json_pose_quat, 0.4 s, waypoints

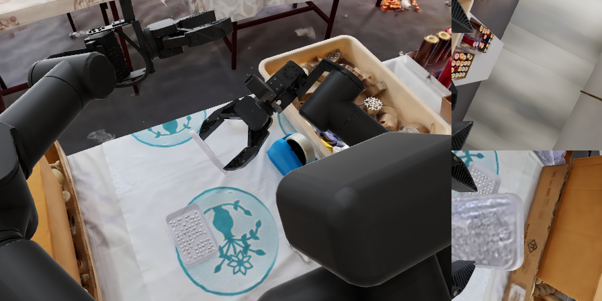R 467 20 186, -16 83 -54, 94 30 18, 88. L 573 -71 448, 0 -100 10, -90 4 44, 108. Camera -15 168 880, 55 -21 -80, -36 -93 0
{"right": {"position": [0.467, 0.020, 0.186], "rotation": [0.334, -0.484, -0.732, -0.343], "gripper": 0.088}, "left": {"position": [0.573, -0.071, 0.448], "rotation": [0.628, 0.571, -0.355, 0.392], "gripper": 0.108}}

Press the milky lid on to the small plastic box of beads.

{"right": {"position": [0.448, 0.062, 0.152], "rotation": [0.201, -0.347, -0.875, -0.270], "gripper": 0.078}, "left": {"rotation": [0.628, 0.571, -0.355, 0.393]}}
